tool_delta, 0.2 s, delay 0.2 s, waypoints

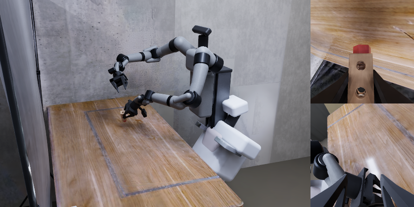R -206 582 1847, 27 49 -83, -90 43 -4, 44. L -195 756 1852, -65 73 21, 8 35 -93, 29. Camera 831, 0 34 94, 100 0 0

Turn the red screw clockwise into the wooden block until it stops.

R500500501501500500501 L502490515488492519471
